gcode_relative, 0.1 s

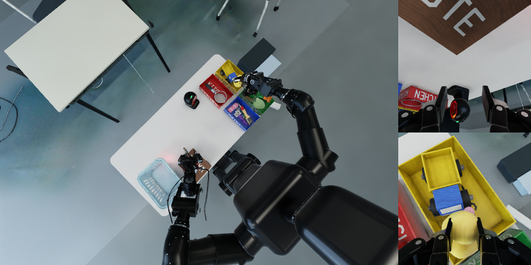R 517 -470 123, 40 -28 -87, -54 -84 2, 31. L 394 135 185, 42 -33 -85, 65 76 3, 47. Camera 385 66 1047, 7 -7 -100, -71 -71 0

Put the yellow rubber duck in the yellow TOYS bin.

T1 G91 G1 X-0.6 Y0.5 Z-9.1 A0.0 B0.0 C0.0 S0.0
T2 G91 G1 X0.0 Y0.0 Z0.0 A0.0 B0.0 C0.0 S47.9
